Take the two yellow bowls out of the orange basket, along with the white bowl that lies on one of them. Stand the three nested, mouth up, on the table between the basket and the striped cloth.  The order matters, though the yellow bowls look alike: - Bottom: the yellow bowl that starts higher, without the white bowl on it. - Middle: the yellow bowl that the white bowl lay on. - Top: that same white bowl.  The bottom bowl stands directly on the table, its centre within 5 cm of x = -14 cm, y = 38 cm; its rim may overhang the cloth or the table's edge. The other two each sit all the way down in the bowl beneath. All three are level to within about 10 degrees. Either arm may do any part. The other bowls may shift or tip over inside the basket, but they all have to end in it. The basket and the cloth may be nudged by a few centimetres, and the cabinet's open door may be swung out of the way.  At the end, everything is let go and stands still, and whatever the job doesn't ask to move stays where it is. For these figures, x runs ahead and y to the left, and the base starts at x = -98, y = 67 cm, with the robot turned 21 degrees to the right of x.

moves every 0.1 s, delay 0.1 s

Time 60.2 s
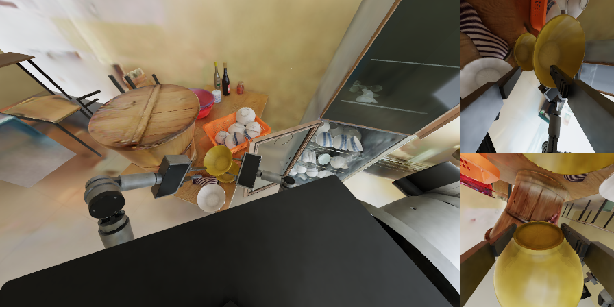C553 R489640339407510534471533410068e552622244 L473628321559565548551424541043e428632241 E484554

hold
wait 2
L501506504499501499492
L502514509498501498492
L504514510499500498487
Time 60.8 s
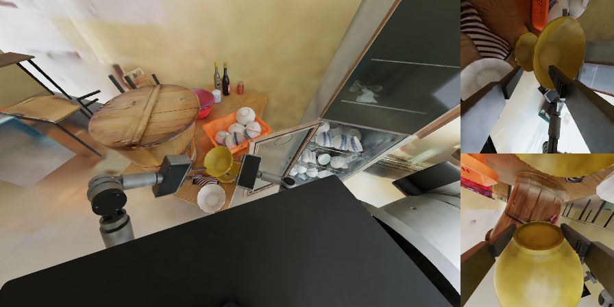C553 R490640339407510534471532410068e553622243 L473630322560565546550424541037e428632241 E484554

L507512509499500499491
L508510507499500500490
L508508505500500500494
L504504503500500500477
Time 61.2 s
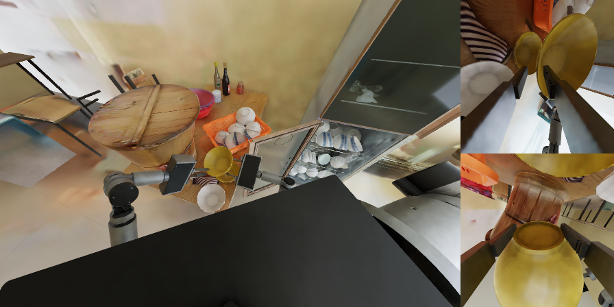C553 R490640339407510534470532410068e553622243 L475636326561565545550424542022e428632240 E484554

L501500501500500500480
L500499500500500500490
hold
hold
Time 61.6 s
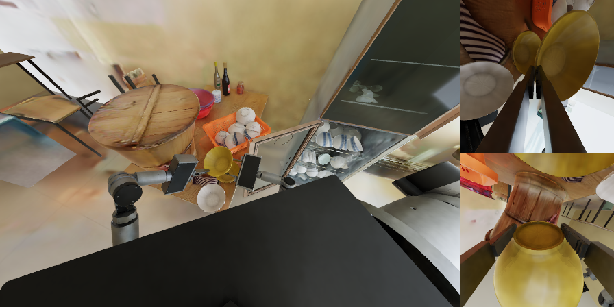C553 R489640339407510534471532410068e553622243 L477636327561565546549424542003e428632239 E484554

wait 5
R500499501500500500526
R500499500500500500526
R500499500500500500521
R500499500499500500508
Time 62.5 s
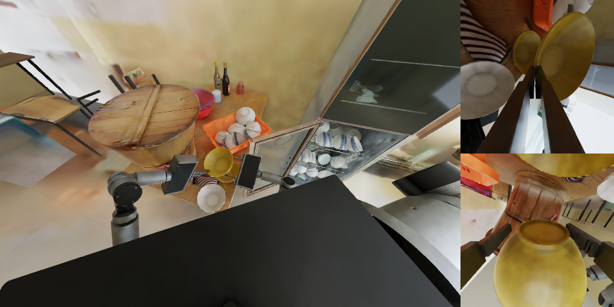C553 R490640339407510534470533410088e553623244 L476636326561565545550424542002e428632240 E484554

hold
hold
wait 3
R510501496
R519501492
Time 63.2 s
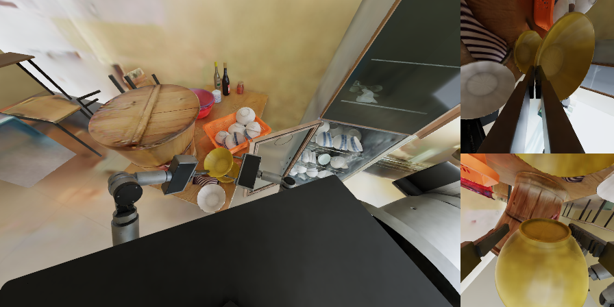C553 R490640339407510534471532410092e554623243 L476637326561565545550424543002e428632240 E484554

R531502487
R541504484
R541504484e526507487
R538503485e525506488
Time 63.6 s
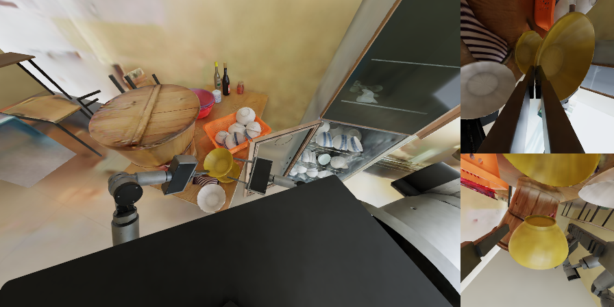C553 R504640333406510534471532410092e560625240 L476637326561566545550425543002e428632239 E484554

R529503489
R519502492
R509501496
R502500499
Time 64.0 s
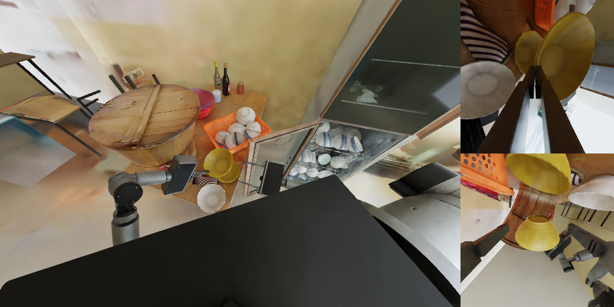C553 R515641329406510534471532410092e567627237 L476637326561566545550425543002e428632239 E484554

hold
hold
L503502502498500503499
L505505504496501506499
L508508507494502510499
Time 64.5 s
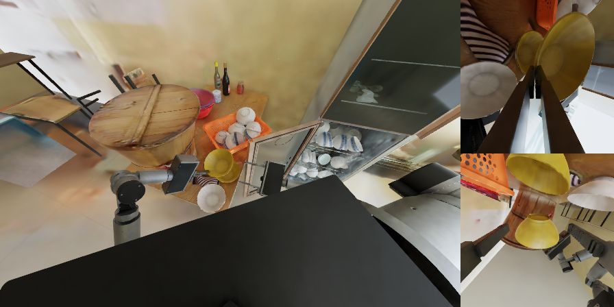C553 R515641329406510534471532410092e567627237 L477638327559569543552427545002e429631242 E484554

L510511510493501513499
L512519511492501514499
L513528511490502515499
L507533507494502510499
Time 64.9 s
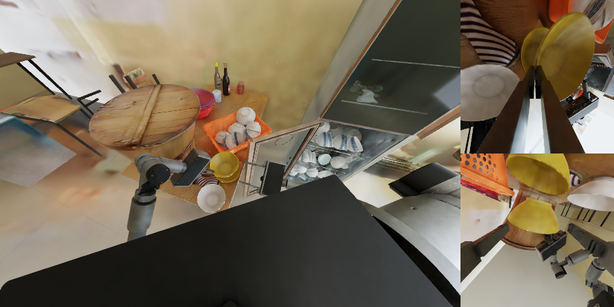C553 R515641329406510534471532410092e567627237 L481646330545583532566445551002e432625252 E484554

L502535503499501503499
L500526501
L499519499
L500512500
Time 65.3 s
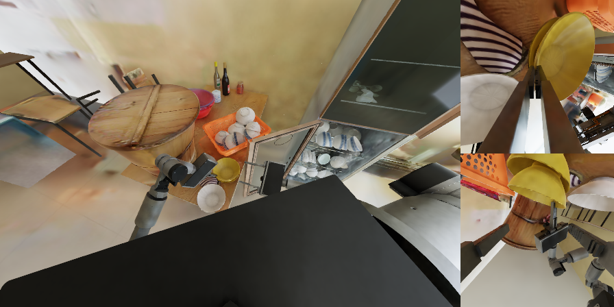C553 R515641329406510534471532410092e567627237 L483658332540587529569450552002e432625252 E484554

L500509499
L500505500
hold
hold
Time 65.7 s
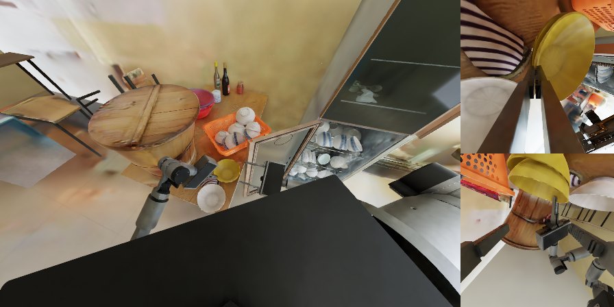C553 R515641329406510534471532410092e567627237 L483662332541587529569450552002e431626251 E484554

hold
L500497500500500500515
L500495500500500500515
L500496500500500500512
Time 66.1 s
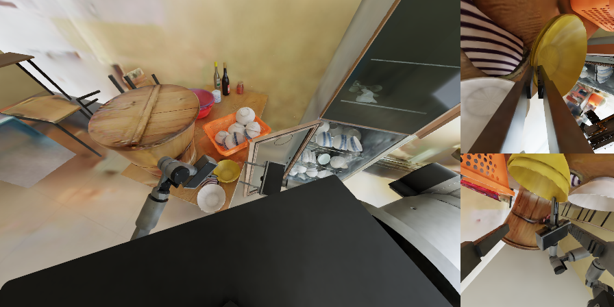C553 R515641329406510534471532410092e567627237 L483661332541587529569450552011e431626251 E484554

hold
L495490497500500500506
L491481494500500500505
L485479486500500500509
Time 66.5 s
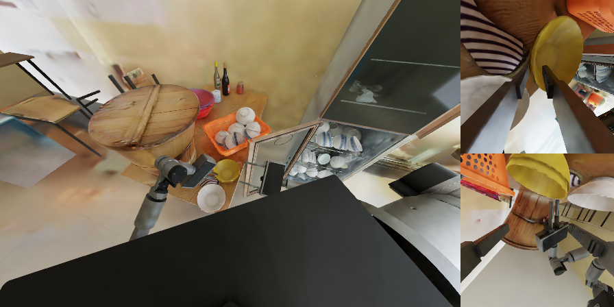C553 R515641329406510534471532410092e567627237 L482657331541586529569450552021e431626251 E484554

L480478478500501500507
L476491468500504500508
L473507458500506500505
L472512455500506500506
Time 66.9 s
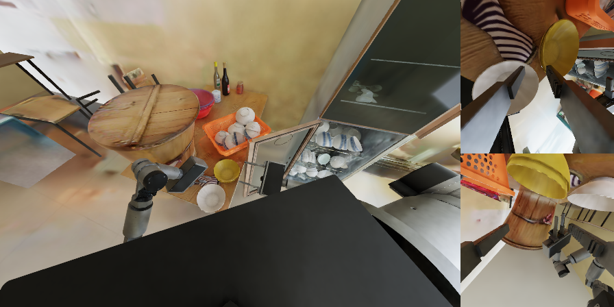C553 R515641329406510534471532410092e567627237 L473651320542586529571449549032e427629247 E484554

L472512455500506500500
L475510461500505501505
L479510465499504501500e488509470
L485508474499503500500e493506476
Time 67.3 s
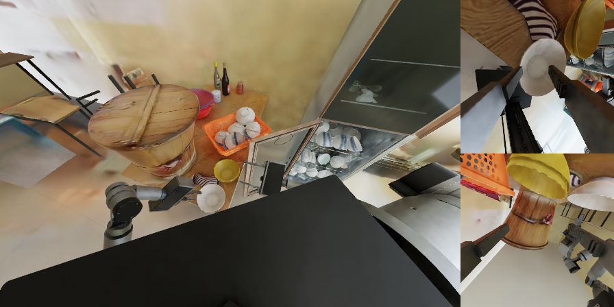C553 R515641329406510534471532410092e567627237 L462656302544586525575449542039e418635233 E484554

L490505482500502500500
L495502491
L499501498
hold
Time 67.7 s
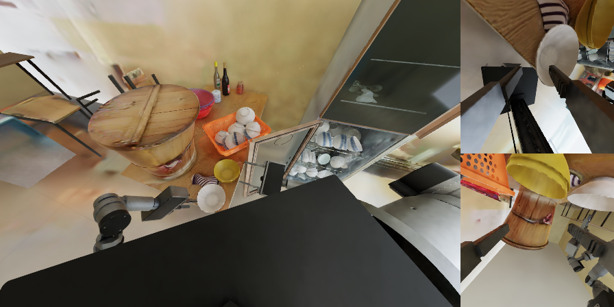C553 R515641329406510534471532410092e567627237 L458658295544586524576450541040e416637226 E484554

hold
L504508503500500500495
L508516506500500500495
L509517506501500500489
L509516504501500500491
